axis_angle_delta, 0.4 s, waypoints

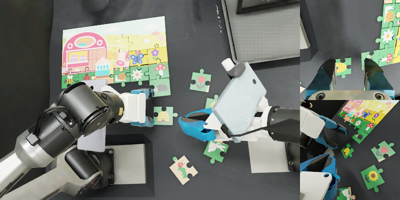R 82 3 100, 25 78 -58, 64 -58 -50, 0. L 135 98 44, 17 -15 -98, 97 -13 18, 56. Camera 1 0 703, 23 14 -96, -9 -98 -16

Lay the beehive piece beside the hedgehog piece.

right position: 0.4 0.2 0.4; rotation: 0.68 -0.35 -0.65 1.3
left position: -1.6 -1.6 -3.0; rotation: 0.68 0.73 0.03 12.6; gripper: 5.7
